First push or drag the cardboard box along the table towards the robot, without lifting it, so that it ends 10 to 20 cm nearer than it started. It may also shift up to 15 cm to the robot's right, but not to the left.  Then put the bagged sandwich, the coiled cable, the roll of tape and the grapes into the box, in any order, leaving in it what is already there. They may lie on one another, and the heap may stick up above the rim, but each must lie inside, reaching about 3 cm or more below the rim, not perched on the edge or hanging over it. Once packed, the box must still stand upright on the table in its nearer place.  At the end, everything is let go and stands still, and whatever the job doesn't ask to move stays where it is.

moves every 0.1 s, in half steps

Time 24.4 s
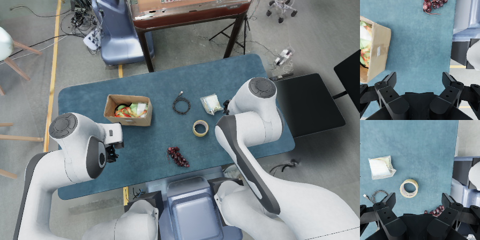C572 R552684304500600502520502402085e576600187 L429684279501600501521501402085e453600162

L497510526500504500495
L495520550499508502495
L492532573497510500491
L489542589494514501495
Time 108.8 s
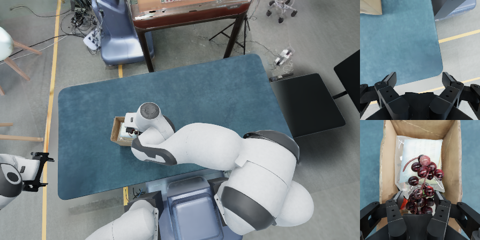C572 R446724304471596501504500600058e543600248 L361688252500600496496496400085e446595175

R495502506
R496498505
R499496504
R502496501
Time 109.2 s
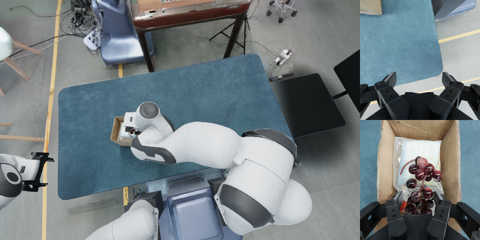C572 R445724305470595501505500600058e542601249 L361688252500600496496496400085e446595175

hold
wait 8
R504470498
R504440498
R503410500
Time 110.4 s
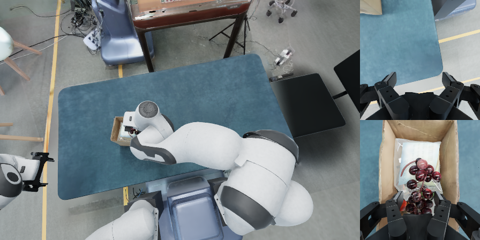C572 R445721305471596501505500600058e543600247 L361688252500600496496496400085e446595175

R503390500
R506374499500500500515
R507368498499500502515
R507366498497502500527
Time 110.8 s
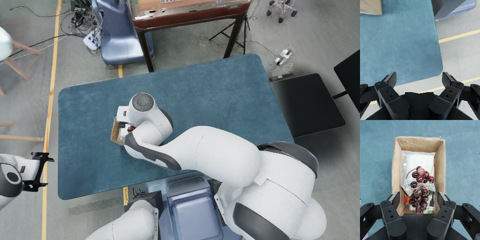C572 R445704305472596502504499600071e548596240 L361688252500600496496496400085e446595175

R507366498496502502516
R503406497496502502512
R501446496
R501484496
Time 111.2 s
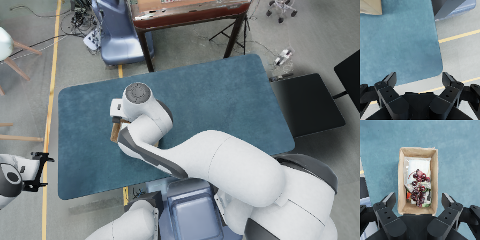C572 R446689306472596503505498600085e553594233 L361688252500600496496496400085e446595175

R498504496495500503500
R498506496495500503500
R498506496495500503500
R500506497
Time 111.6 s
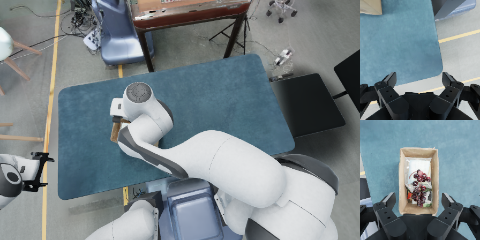C572 R446689305472596502506499600085e553594233 L361688252500600496496496400085e446595175

R498506499
R497504497
R497502497
R497500497
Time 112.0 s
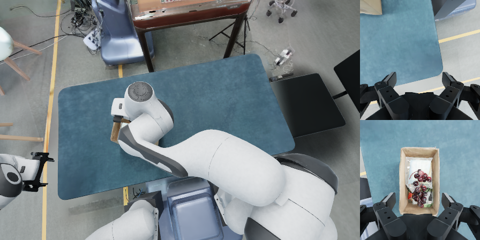C572 R446689305471596501505501600085e553594234 L361688252500600496496496400085e446595175

hold
hold
hold
hold
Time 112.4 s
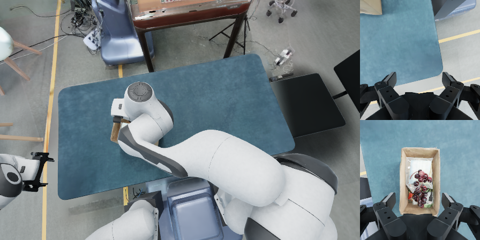C572 R446689305471596501504501600085e553594234 L361688252500600496496496400085e446595175

hold
hold
hold
hold
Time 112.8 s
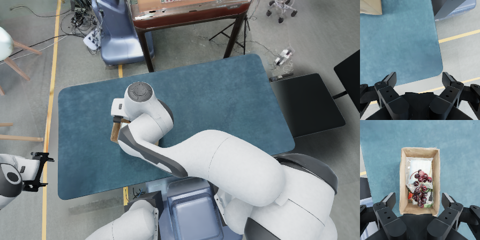C572 R446689305471596501505501600085e553594234 L361688252500600496496496400085e446595175

hold
hold
hold
hold
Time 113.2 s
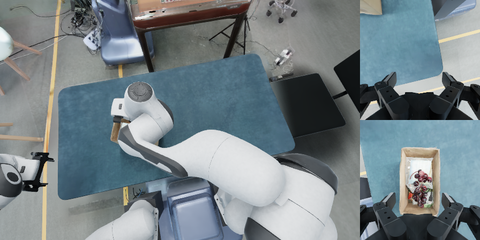C572 R446689305471596501505501600085e553594234 L361688252500600496496496400085e446595175

done
